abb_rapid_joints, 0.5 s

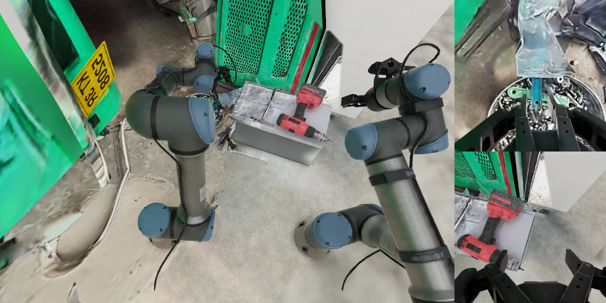R joints -73 -55 -113 -76 81 15, 378 -368 402, 47 -1 -88, -1 -100 0, 88. L joints -90 -117 -94 -57 86 65, 639 158 76, 3 -6 -100, -91 -41 0, 34. Camera -160 46 1068, 45 2 -89, 6 -100 0
T_ROB_R: MoveAbsJ [-72.7,-54.5,-113.0,-75.6,81.5,15.3], vmax, fine, tool0;
T_ROB_R: g_MoveTo 87.6;
T_ROB_L: MoveAbsJ [-89.8,-117.3,-93.7,-57.1,86.5,65.0], vmax, fine, tool0;
T_ROB_L: g_MoveTo 34.1;

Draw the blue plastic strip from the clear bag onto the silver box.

T_ROB_L: MoveAbsJ [-90.0,-119.4,-94.8,-53.9,86.4,65.0], vmax, fine, tool0;
T_ROB_L: g_MoveTo 33.9;
